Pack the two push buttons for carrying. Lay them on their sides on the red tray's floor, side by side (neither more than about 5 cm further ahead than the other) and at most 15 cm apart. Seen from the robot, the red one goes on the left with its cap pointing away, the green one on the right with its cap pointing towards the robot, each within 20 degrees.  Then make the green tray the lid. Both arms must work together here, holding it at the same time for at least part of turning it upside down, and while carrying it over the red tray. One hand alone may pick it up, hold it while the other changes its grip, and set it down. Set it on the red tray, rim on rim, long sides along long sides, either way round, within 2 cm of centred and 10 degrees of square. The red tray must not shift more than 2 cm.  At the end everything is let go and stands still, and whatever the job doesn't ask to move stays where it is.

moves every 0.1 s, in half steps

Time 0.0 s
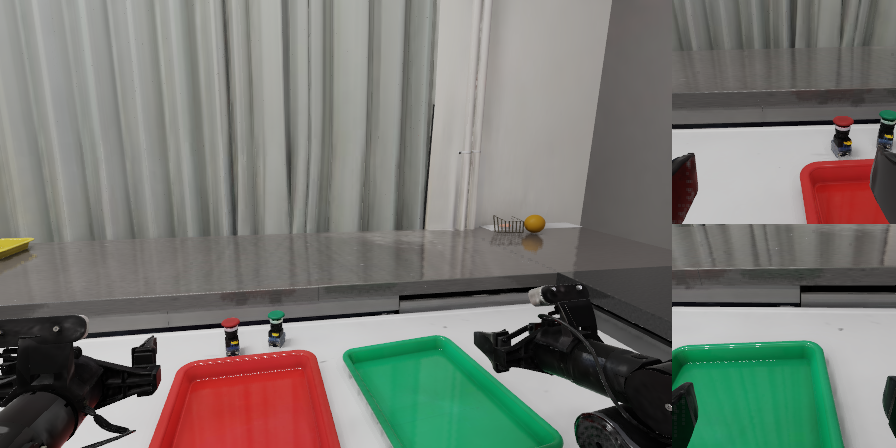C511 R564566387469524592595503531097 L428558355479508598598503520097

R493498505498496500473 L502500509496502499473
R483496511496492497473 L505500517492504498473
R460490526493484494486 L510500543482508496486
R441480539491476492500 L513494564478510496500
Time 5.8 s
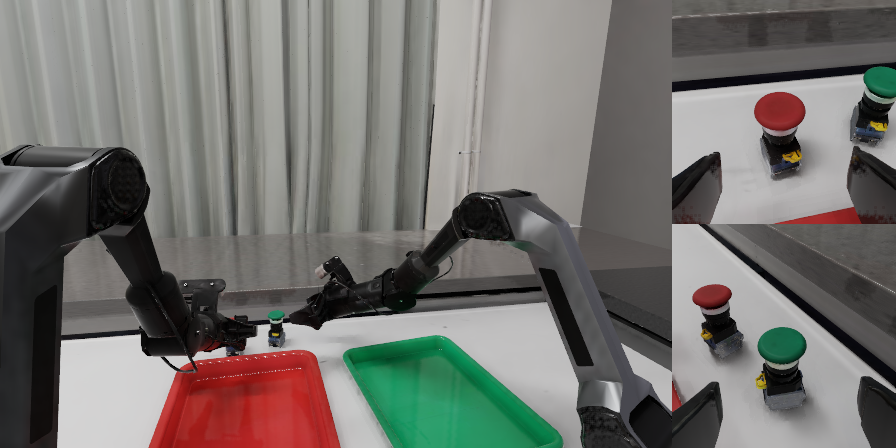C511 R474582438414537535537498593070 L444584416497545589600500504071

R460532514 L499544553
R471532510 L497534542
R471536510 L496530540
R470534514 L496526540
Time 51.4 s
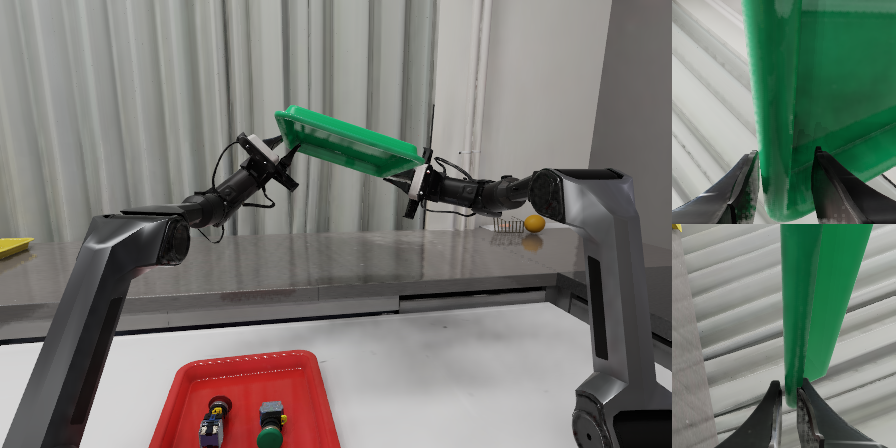C511 R522512462416485553528405517007 L473495457556442558574567496030

R500496498 L485510493
L479516485498500500500
L460516467495496503500
L443506449493492505500
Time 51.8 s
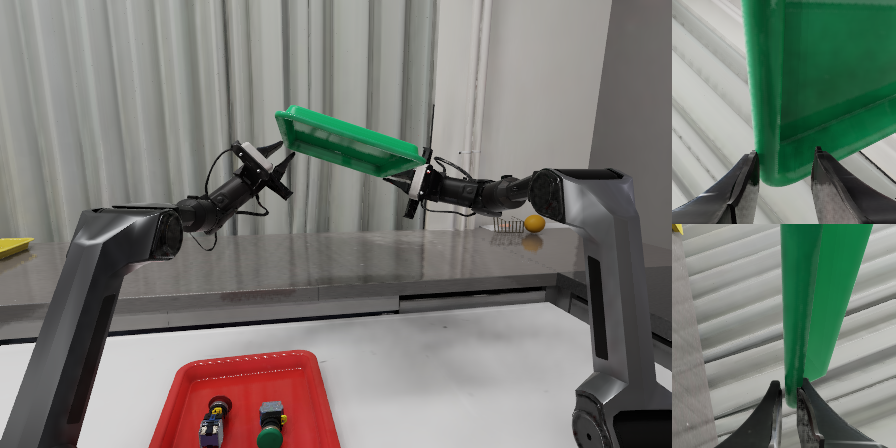C511 R522512462416485552527405517007 L471499456557444560573568494030

L438492436491484506500
L439480428490480508500
L447478430490480510500
L453474431492478509500
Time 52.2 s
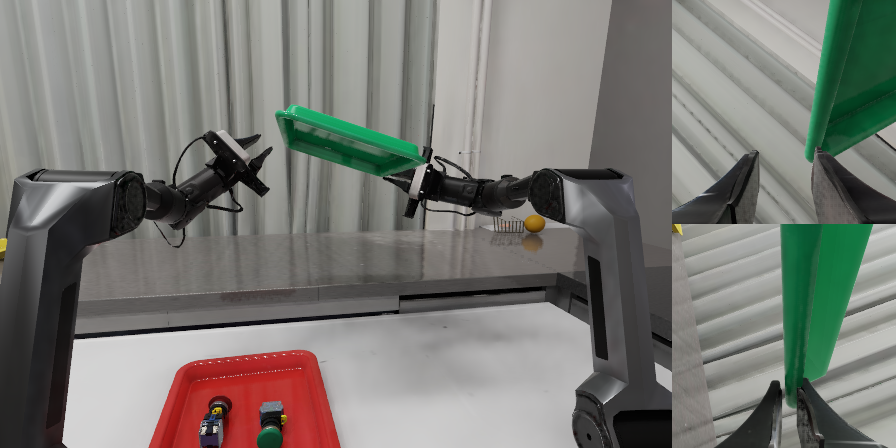C511 R522512462416485552527405517007 L459496443552450569571571498030

L455476433490474508500
L456478436490472508500
L467488461493478507500
L469476451495472505500
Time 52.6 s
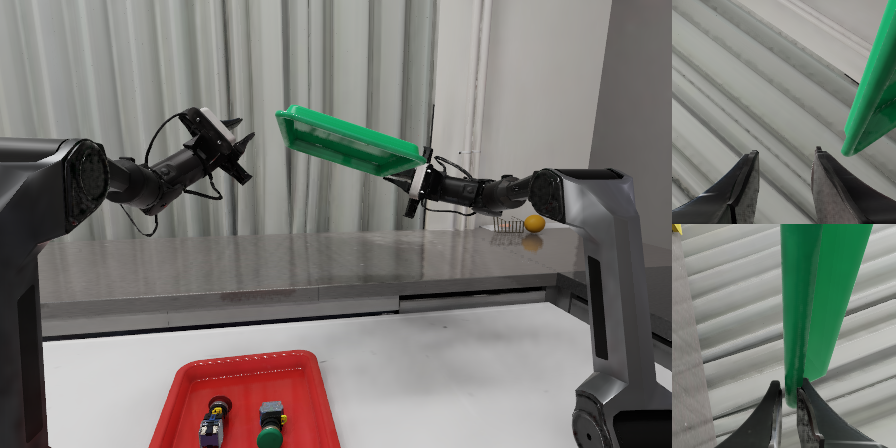C511 R522512462416485552527405517007 L454489431545454577567574506030

L466464436495464505500
L468444418495456505500
L475430411497456505500
L497430416495462505500
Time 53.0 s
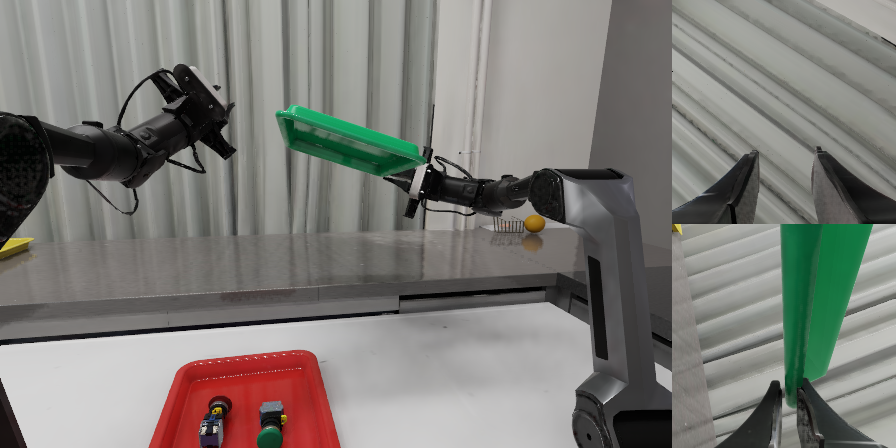C511 R522512462416485552527405517007 L449475415527454584560576523030

L512438421491468504500
L535452430482478507500
L551458433476486509500
L564474446473498513500
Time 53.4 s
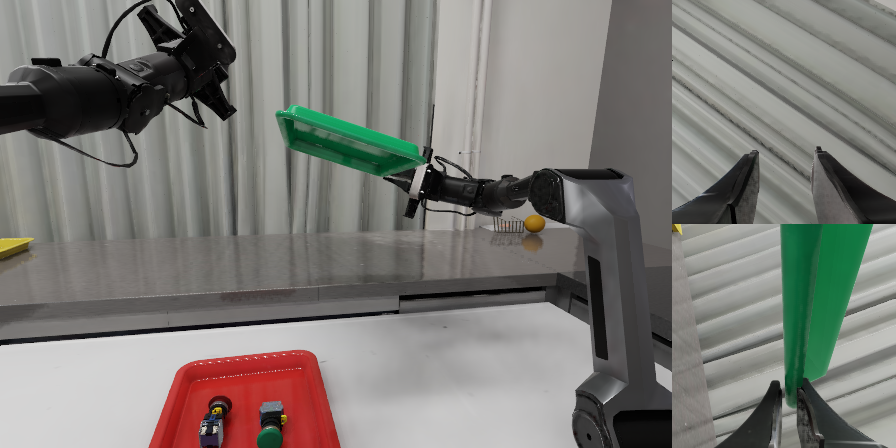C511 R522512462416485552527405517007 L455462398518459589556579525030

L569492461472506517500
L570504476474508519500
L579516486472514525500
L584522489473518531500
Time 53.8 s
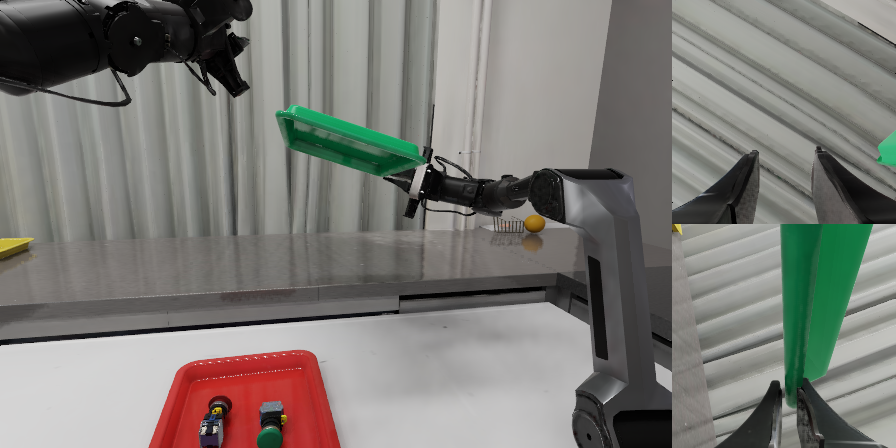C511 R522512462416485552527405517007 L465459388526473593552585510030

L579524494477516530500
L582532499479518530500
L587536504479518532500
L577534514485514532500
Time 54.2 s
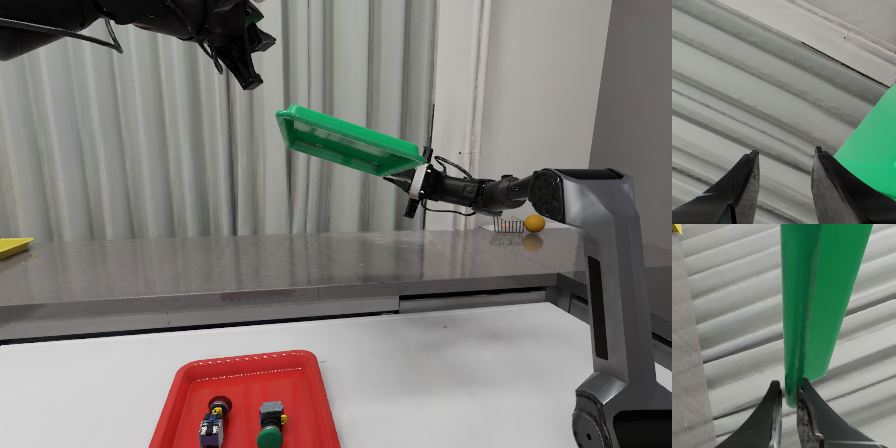C511 R522512462416485552527405517007 L476461381540489591542591493030

L581544521485514534500
L589552523483516535500
L581548525487514532500
L582554527487514532500
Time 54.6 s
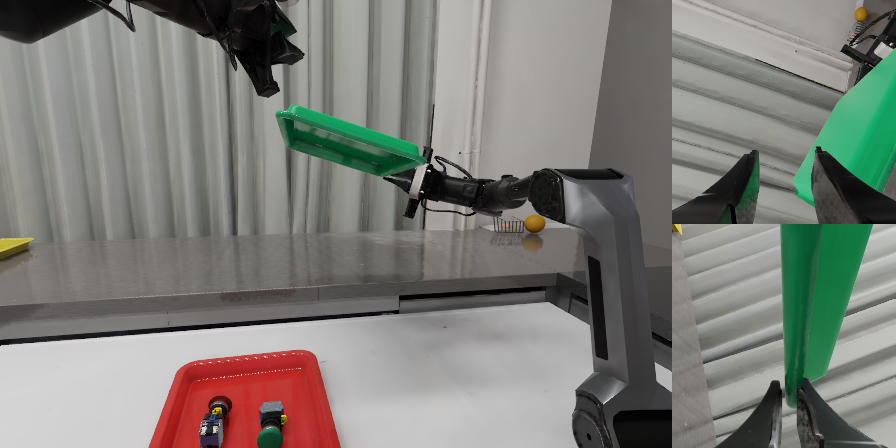C511 R522512462416485552527405517007 L485466378550504587527594480030

L588558528487514534500
L582552529489512532500
L581560531489512532500
L583564532489514532500
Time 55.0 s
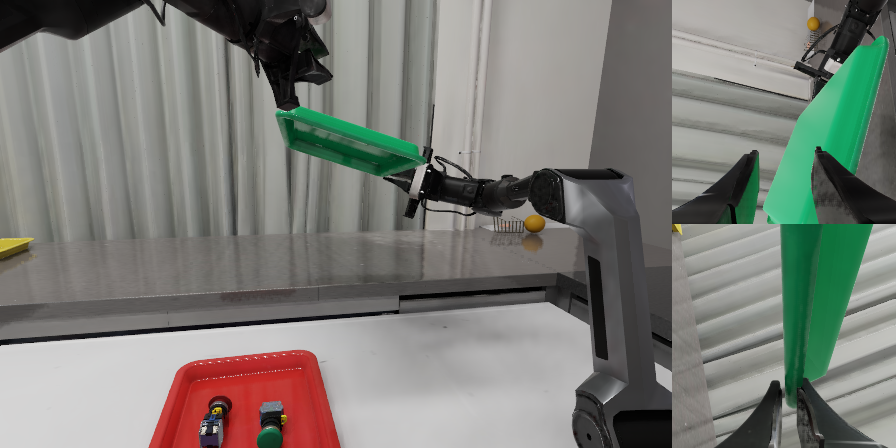C511 R522512462416485552527405517007 L496473378557518580512595470030

L581562531490512531500
L580566537490514531500
L579572541490514531500
L577572541490514531500
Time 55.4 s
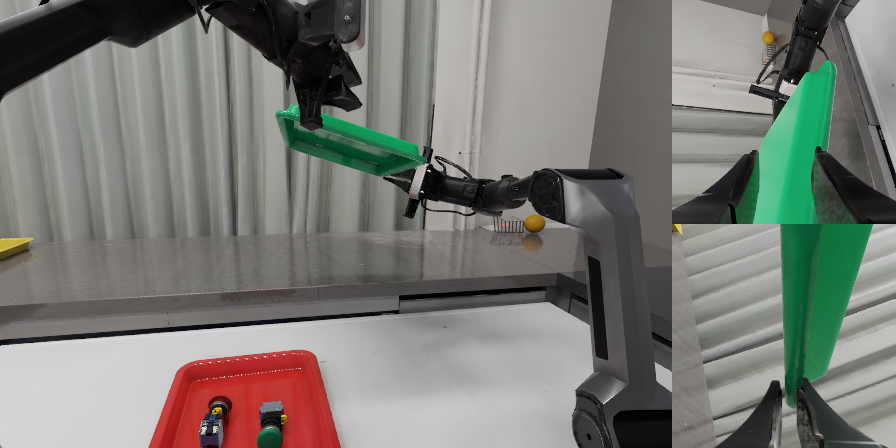C511 R522512462416485552527405517007 L505480379560531573497593462030

L558554536494508521500
L548550536494504517500
L543544538497504516500
L543544540497504516500
